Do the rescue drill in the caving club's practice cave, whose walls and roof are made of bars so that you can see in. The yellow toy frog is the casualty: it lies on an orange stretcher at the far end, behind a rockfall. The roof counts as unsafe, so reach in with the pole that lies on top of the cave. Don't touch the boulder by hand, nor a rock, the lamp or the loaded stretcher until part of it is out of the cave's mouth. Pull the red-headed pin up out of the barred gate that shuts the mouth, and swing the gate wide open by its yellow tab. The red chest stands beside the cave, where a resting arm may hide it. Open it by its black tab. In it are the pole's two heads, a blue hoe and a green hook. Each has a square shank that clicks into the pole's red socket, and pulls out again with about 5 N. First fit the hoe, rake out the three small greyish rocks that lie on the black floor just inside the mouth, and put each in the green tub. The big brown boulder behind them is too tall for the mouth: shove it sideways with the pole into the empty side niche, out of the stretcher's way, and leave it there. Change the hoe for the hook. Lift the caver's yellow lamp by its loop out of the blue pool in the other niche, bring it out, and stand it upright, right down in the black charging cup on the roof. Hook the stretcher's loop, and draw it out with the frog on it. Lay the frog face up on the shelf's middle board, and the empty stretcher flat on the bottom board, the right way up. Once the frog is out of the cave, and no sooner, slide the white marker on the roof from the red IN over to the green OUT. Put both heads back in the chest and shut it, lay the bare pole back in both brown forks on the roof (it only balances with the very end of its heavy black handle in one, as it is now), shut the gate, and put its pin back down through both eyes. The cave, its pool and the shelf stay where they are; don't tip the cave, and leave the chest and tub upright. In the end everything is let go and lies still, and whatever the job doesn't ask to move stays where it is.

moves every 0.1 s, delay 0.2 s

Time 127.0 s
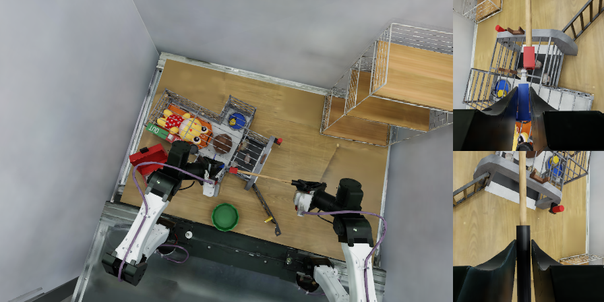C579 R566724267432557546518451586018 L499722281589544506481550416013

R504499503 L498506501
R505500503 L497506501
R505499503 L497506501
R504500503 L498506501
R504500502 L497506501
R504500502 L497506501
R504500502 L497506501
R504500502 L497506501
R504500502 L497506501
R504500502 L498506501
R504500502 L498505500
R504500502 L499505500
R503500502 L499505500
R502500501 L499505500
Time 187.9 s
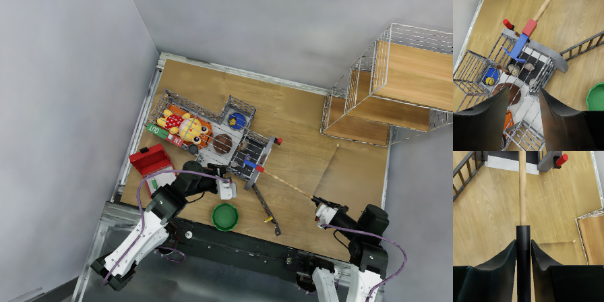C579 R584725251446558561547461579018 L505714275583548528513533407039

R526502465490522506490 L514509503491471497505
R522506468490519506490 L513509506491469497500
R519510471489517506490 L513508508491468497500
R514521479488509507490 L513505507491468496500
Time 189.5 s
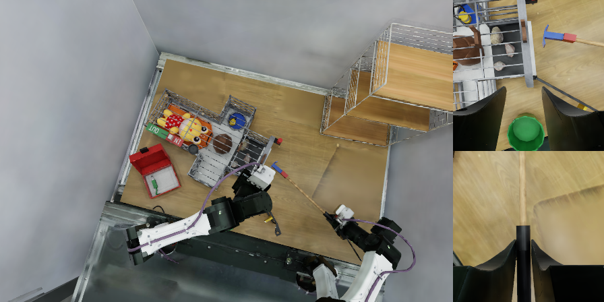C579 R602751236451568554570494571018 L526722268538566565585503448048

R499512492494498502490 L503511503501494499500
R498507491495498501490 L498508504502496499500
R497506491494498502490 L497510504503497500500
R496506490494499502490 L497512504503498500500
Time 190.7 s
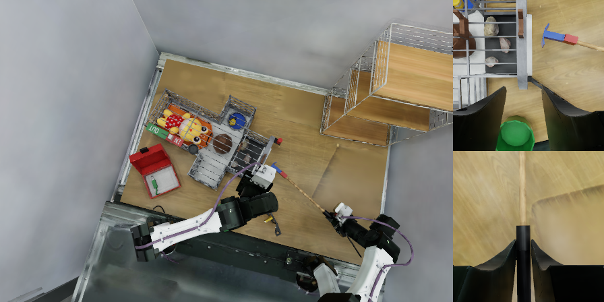C579 R604755237449568553569495573018 L529731267533568565589501454048

R497505491494499502490 L497500504503499499500
R496504491495499502490 L497500504503499499500
R496504491495499502490 L497500504503499499500
R496504491495499502490 L496500503503499500500
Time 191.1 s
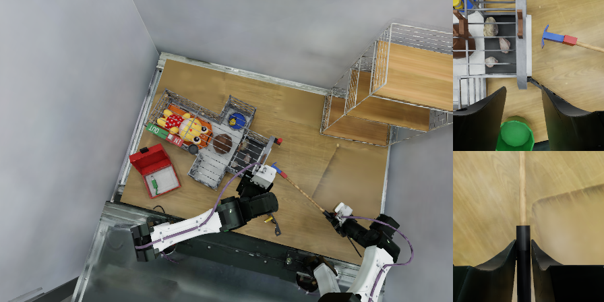C579 R604756237449569552569496573018 L529731267533568565589501454048

R496504491495499502490 L496500503503499500500
R496504491495499502490 L496499503503499500500
R496504491495499502490 L497497503503499499500
R496504491495499502490 L497497503503499500500
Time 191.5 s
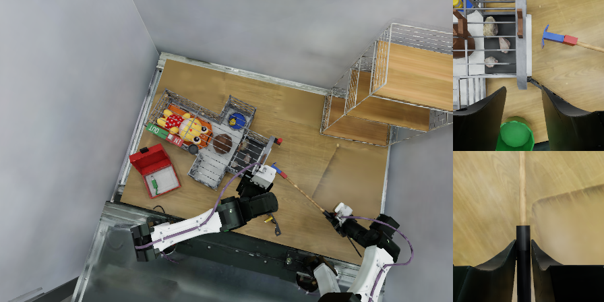C579 R604756237449569552568496573018 L529731267533568566589501454048

R496504491495499502490 L497498503503499500500
R496504491495500502490 L497497503503499500500
R497503493495500502490 L497497503503499500500
R498502495497500502490 L497497503503499500500
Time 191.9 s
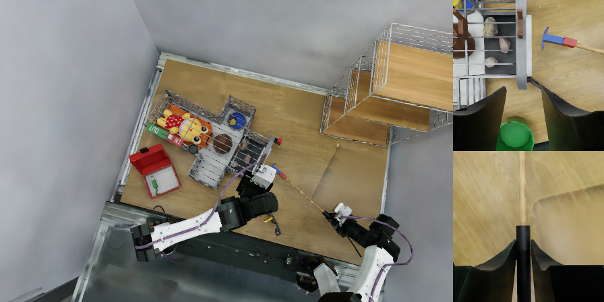C579 R604756237448569551568497573018 L529731268533568566589501454048

R498501497 L497498503503499500500
R498500498 L497498503503499500500
R499500498 L497498502
R499499498 L497498502
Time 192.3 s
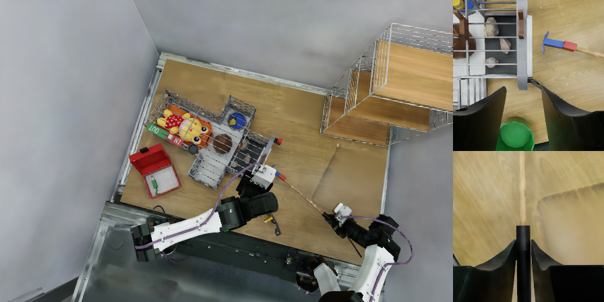C579 R603757236448570549568499573018 L529731268533567566589501455048

R499499498 L498498501
R498500499 L498498501
R499500499 L498498501
L498498501
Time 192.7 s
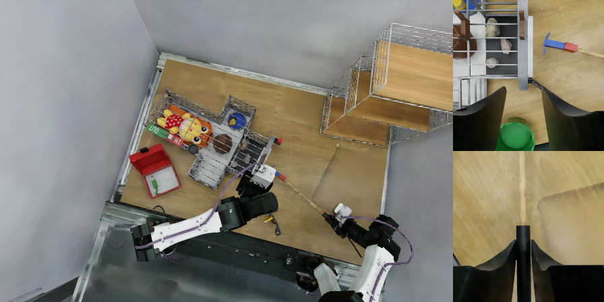C579 R603757235447570549568499574018 L528731268532567567589501455048

R501498508501497500490 L498498501
R503497517503495499490 L498498501
R505498527504492499490 L499498501
R507496537507490499490
R505496543508490499490
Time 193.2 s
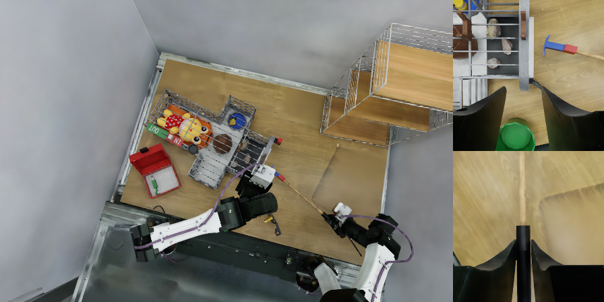C579 R603758236445569547567502575018 L528731268532566567590502456048

R501497544508491500490
R493497543508492502490
R488496542507494503490
R484493540506496504490
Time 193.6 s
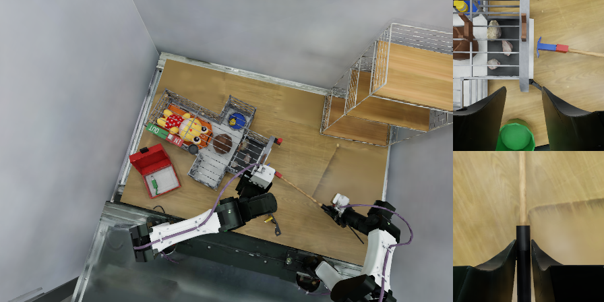C579 R604760245441569541558501581018 L528730268533566568590501456048

R481490538506497505490
R479483536506499504490
R477477534506500504490
R476475532506501503490
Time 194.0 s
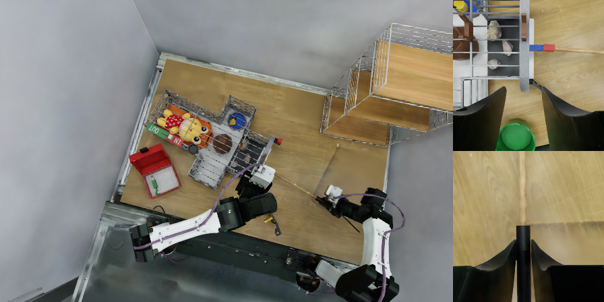C579 R600762252437568537552501585018 L528730268533566568589502455048

R477474531507502502490
R478477530507502500490
R480478528507503499490
R480480527507503498490
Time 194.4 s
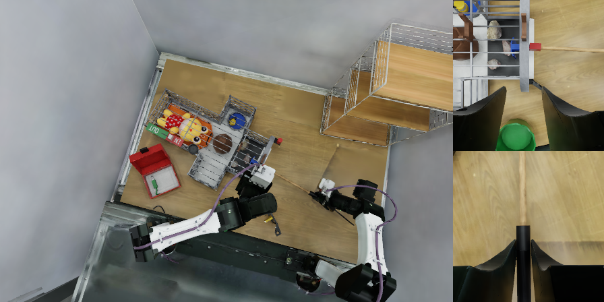C579 R592761258435568535550504586018 L528730268533566568589502455048

R482481526507503498490
R485485523506503496490
R488489520505503495490
R493493517504502493490
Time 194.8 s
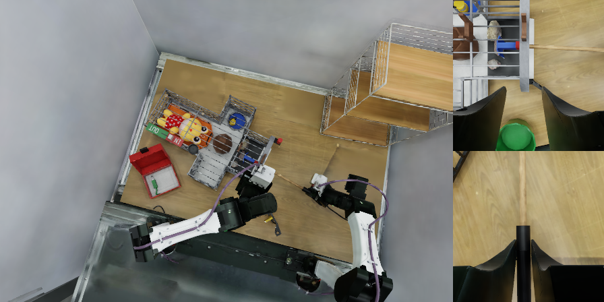C579 R585759262435568535550504587018 L528730268533566568589502455048

R497497515504502492490
R499499513503502492490
R499501513503502493490
R499501510502501496490
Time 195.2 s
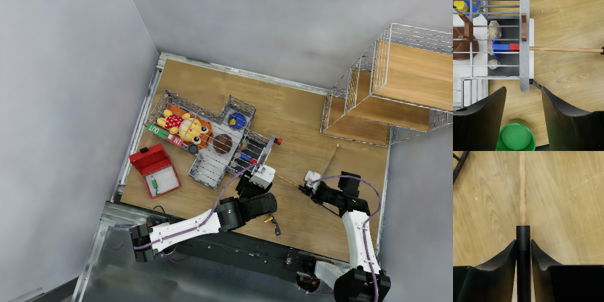C579 R582760263438571533550503587018 L528730268533566568589502455048

R499501508502501498490
R503497502500501496490
R506493497498500495490
R511488494498500493490
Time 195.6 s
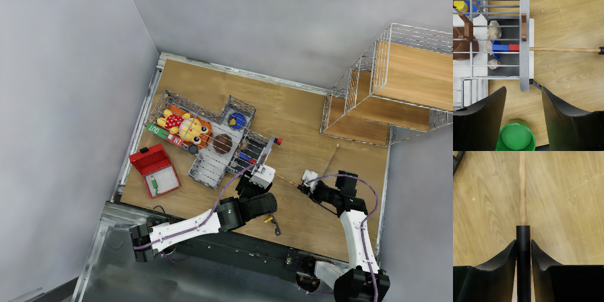C579 R581761264440573533550502587018 L528730268533566568589502455048

R516484493498499492490
R522484490500499492490
R527486485501500493490
R530489481501501494490
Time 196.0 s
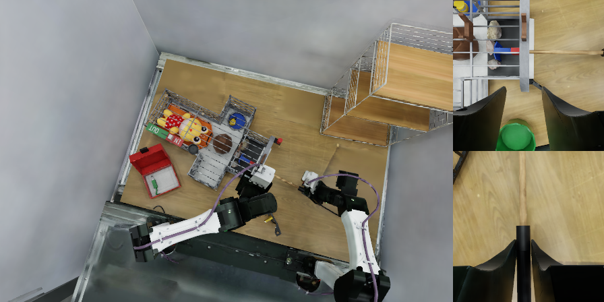C579 R582759262440575529548504587018 L528730268533566568589502455048

R529489479502501495490
R527491478502501496490
R525492478502500496490
R524492478502500497490
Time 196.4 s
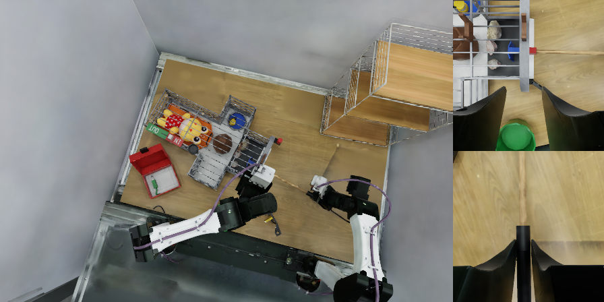C579 R589758257443576530551505586018 L528730268533566568589502455048

R524493478501500497490
R521495476501501498490
R518497474501502498490
R515498472501502498490
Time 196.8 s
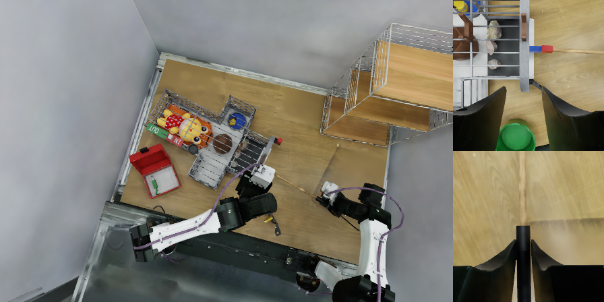C579 R598757252445577532553503584018 L528730268533566568589502455048

R512498470501503498490
R516497474
R520495478
R524495482
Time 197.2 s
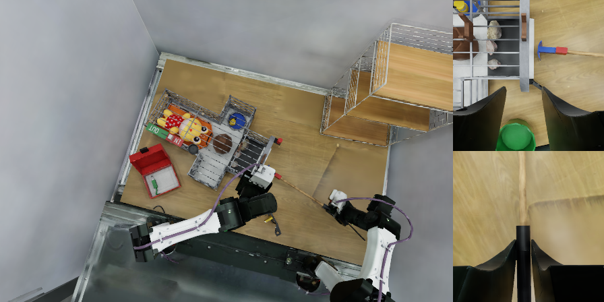C579 R605757243447577535558503581018 L528730268533566568589502455048

R525495486500498499490
R521494492
R508491493502500501490
R495489493503502502490
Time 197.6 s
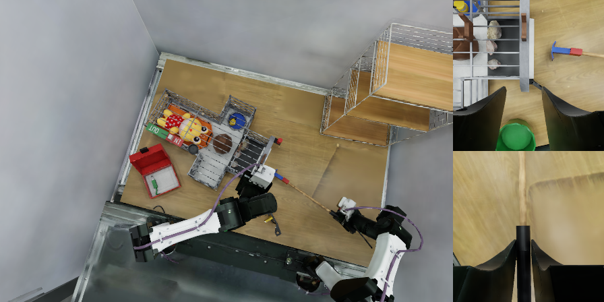C579 R612757237448577537560503580018 L528730268533566568589502455048

R488488492503504504490
R485488493504505504490
R485489495503505505490
R485490496504505505490
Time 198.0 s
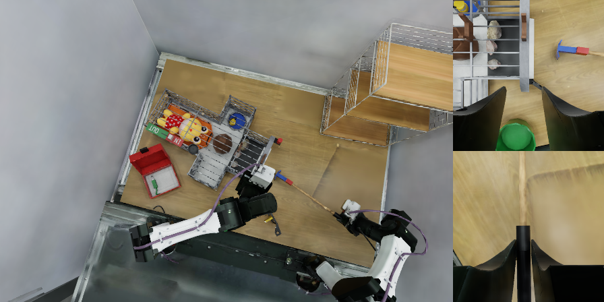C579 R614756235449577538561501579018 L528730268533566568589502455048

R486490497504506505490
R485490496504507505490
R485489497505507505490
R488490499504506505490
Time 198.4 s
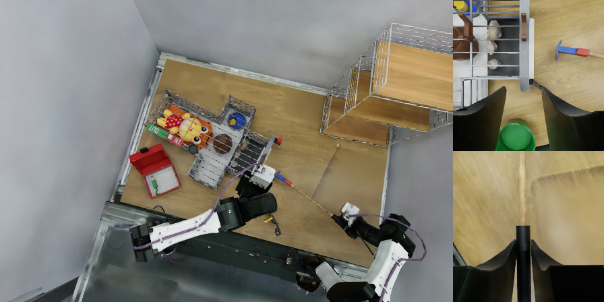C579 R612756234449576541563500578018 L528731268533566568589502455048

R490492500503504505490
R492494501502503505490
R492494502502503505490
R492494501502503505490
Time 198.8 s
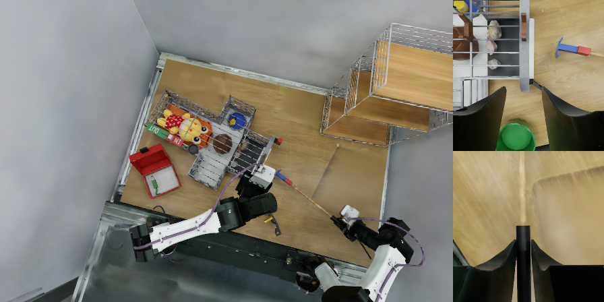C579 R610754232451575545566498575018 L528731268533566568589502455048

R492494501502503505490
R492495501501503505490
R492495501501502504490
R492495501501502504490
R492495501501502504490
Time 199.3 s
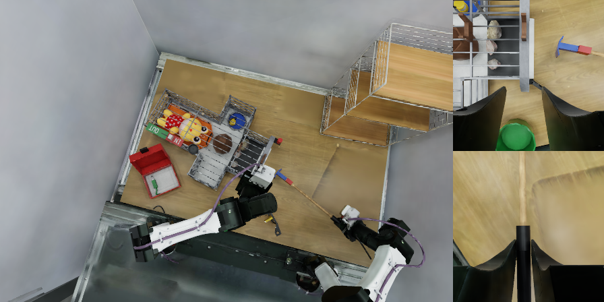C579 R611754232451574545566499575018 L528731268533566568589502455048

R492495502501502504490
R492495501501502504490
R492495501502502504490
R493495501502502503490
R493495501502501503490
R494495502501501503490
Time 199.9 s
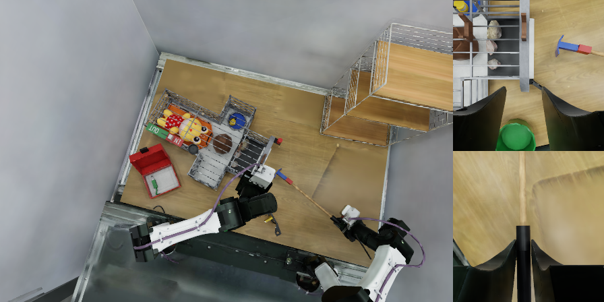C579 R610754232450574546567499574018 L528731268533566568589502455048

R494495502501501503490
R495495502501501503490
R495495502501501503490
R495495502501501503490
R495495502502501503490
R496495502502501502490
R495495502502501502490
R495496502
R496496502
R496495502
R495495502
R495495502
R496495502
R495496502
R495496502
R495496502
R496495502
R495495502
R496496502
R496496502
